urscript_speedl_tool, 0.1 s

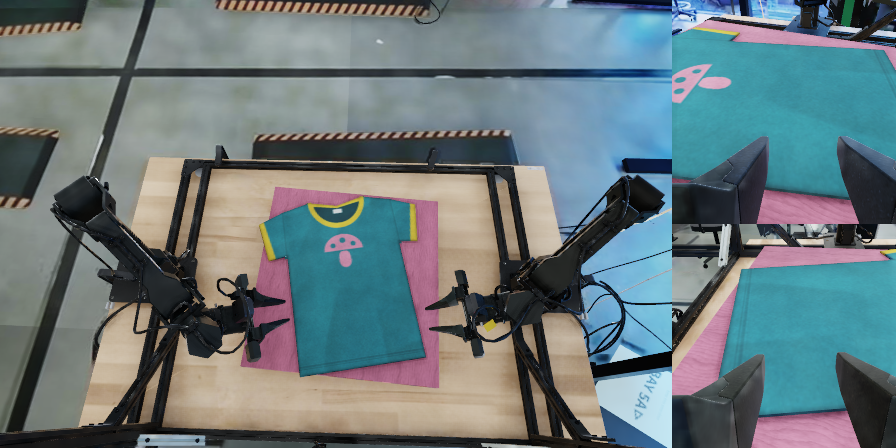R 212 859 181, -93 37 -8, -8 2 100, 37. L -113 859 195, 90 36 24, 26 -1 -97, 36. Camera 1034, 0 90 43, 100 0 0

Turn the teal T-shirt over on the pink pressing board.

speedl(in_tool([0.001, -0.014, 0.013, 0.02, -0.07, -0.03]), a=5) # right
rq_move(141) # right
speedl(in_tool([-0.004, 0.046, 0.013, 0.00, -0.10, -0.01]), a=5) # left
rq_move(141) # left
